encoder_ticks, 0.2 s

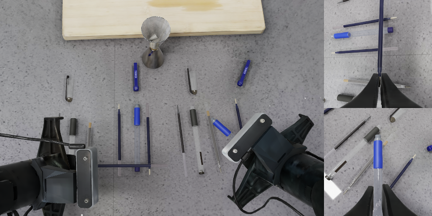R joints 16 74 -48 16 36 -43, 297 -166 65, 46 29 -84, 72 -67 16, 9. L joints -27 80 -49 -33 36 91, 269 84 58, 31 -50 -81, -94 -1 -35, 1. Camera 154 5 718, 30 -6 -95, -2 -100 6
2230,2887,1504,2226,2460,1558,9,1745,2953,1493,1674,2461,3078,1

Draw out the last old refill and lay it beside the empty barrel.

2231,2909,1487,2112,2448,1823,0,1745,2956,1493,1673,2463,3075,0
